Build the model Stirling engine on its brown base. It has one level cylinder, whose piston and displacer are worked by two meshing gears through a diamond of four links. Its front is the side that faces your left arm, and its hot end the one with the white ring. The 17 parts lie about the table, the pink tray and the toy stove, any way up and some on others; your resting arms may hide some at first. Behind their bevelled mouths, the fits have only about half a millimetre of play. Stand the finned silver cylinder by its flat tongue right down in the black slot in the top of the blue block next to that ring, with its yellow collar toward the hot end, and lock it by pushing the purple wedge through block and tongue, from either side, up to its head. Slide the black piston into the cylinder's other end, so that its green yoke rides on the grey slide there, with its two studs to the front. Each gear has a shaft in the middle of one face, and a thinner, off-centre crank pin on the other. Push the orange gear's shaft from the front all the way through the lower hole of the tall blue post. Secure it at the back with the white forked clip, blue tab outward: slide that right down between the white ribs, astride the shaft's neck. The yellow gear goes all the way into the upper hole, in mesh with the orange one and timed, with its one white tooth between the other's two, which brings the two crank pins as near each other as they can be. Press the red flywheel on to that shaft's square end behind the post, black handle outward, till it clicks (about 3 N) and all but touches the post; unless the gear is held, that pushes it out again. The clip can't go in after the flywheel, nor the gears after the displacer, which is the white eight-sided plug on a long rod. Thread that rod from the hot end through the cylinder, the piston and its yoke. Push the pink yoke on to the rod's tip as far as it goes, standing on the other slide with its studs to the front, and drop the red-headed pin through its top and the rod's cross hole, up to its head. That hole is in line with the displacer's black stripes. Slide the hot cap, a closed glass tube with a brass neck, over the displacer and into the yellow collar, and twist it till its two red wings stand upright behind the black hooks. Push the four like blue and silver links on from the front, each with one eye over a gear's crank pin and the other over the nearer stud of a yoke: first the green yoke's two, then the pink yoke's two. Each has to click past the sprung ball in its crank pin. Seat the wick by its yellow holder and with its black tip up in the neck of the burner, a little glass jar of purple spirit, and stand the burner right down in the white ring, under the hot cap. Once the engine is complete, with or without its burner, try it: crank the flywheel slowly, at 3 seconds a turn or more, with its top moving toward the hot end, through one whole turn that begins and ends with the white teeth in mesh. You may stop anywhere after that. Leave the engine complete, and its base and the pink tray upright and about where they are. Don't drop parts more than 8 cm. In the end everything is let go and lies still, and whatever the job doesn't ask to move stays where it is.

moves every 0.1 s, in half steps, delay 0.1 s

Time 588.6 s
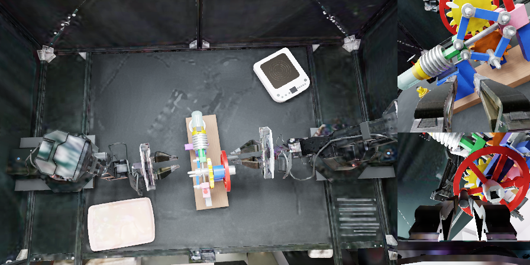C576 R527717284401500485513550415015 L487739283599499514513550414019

R496516506
R496518506
R496518506
R498514504
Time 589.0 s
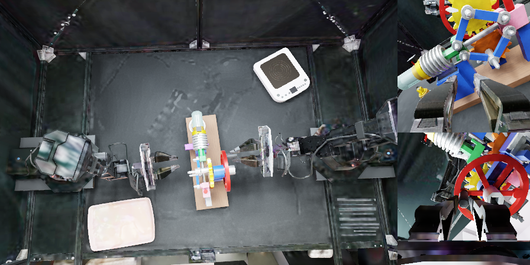C576 R527719286401500486512550415015 L487739283599499514513550414019

R498514500
R498518500
R498518500
R496520498
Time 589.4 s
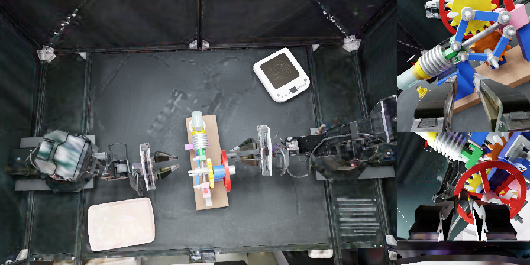C576 R527721287401500486512550414015 L487739283599499514513550414019

R498520498
R498516498
R498514496
R499516492
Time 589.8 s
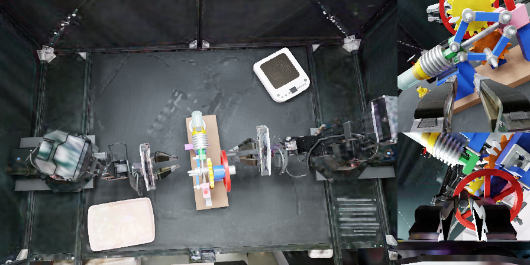C576 R527724287401500486512550414015 L487739283599499514513550414019

R499518492
R499520492
R499520490
R499514492
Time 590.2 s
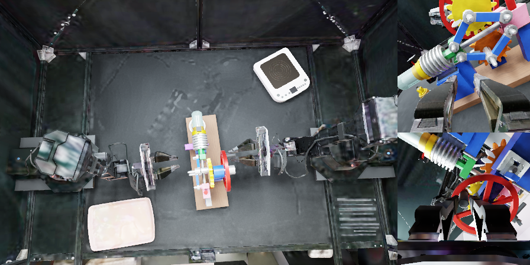C576 R527727287401500486512549414015 L487739283599499514513550414019

R499514490
R499514488
R499518486
R499516488
